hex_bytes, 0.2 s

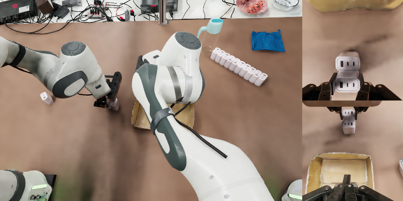R -44 647 352, -33 94 6, 17 0 99, 0. L -244 731 384, 2 100 0, -18 1 -98, 44. Camera 782, -5 89 46, 100 5 0

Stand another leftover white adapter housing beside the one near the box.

800800800800800800FFE80F802818800800800F50
